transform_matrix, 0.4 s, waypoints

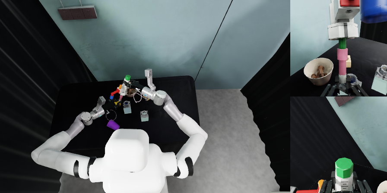R 542 60 357, 58 80 -15, 67 -57 -48, 35. L 486 132 181, 61 -76 -21, -78 -63 0, 16. Camera -96 -48 1296, 49 -1 -87, -1 -100 1
right matrix: 0.469 0.668 0.578 0.542 -0.179 -0.569 0.803 0.060 0.865 -0.480 -0.147 0.357; gripper: 0.035
left matrix: 0.137 -0.778 0.613 0.486 -0.165 -0.628 -0.760 0.132 0.977 0.003 -0.215 0.181; gripper: 0.016

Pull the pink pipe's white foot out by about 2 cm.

right gripper: 0.000
left matrix: 0.136 -0.780 0.611 0.482 -0.166 -0.626 -0.762 0.137 0.977 0.002 -0.215 0.166; gripper: 0.000
